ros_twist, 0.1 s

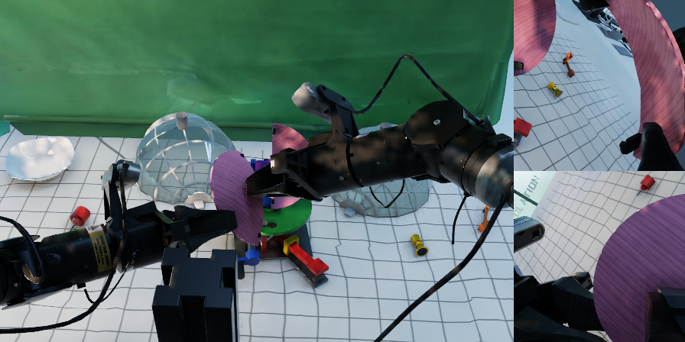R 288 -14 263, 24 82 -53, 53 -56 -63, 21. L 242 37 246, 51 -85 -12, -56 -44 70, 23. Camera -228 -36 718, 76 5 -64, 6 -100 0

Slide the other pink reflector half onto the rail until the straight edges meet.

right_twist: {linear: {x: 0.000, y: 0.000, z: 0.000}, angular: {x: 0.00, y: 0.00, z: 0.00}}
right_gripper: {position: 0.015}
left_twist: {linear: {x: 0.008, y: -0.006, z: -0.003}, angular: {x: 0.00, y: 0.00, z: 0.00}}
left_gripper: {position: 0.023}
